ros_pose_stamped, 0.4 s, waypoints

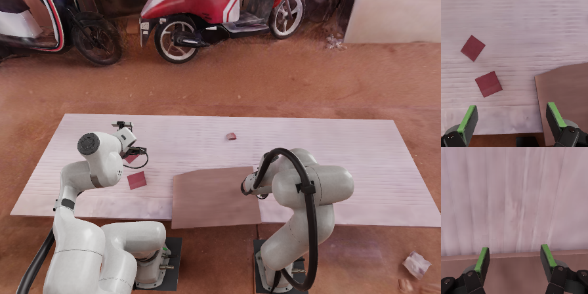R 345 -258 34, -1 -1 -100, -99 -10 1, 72. L 349 365 392, 48 0 -88, 1 -100 1, 91. Camera -195 -36 1254, 56 1 -83, 3 -100 0
right_pose: {position: {x: 0.3453, y: -0.2584, z: 0.0338}, orientation: {x: 0.743, y: -0.669, z: 0.000, w: 0.009}}
right_gripper: {position: 0.0720}
left_pose: {position: {x: 0.3488, y: 0.3655, z: 0.3921}, orientation: {x: 0.968, y: 0.005, z: 0.249, w: 0.002}}
left_gripper: {position: 0.0906}

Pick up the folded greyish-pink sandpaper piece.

right_pose: {position: {x: 0.3495, y: -0.2532, z: 0.0709}, orientation: {x: 0.746, y: -0.666, z: -0.004, w: -0.001}}
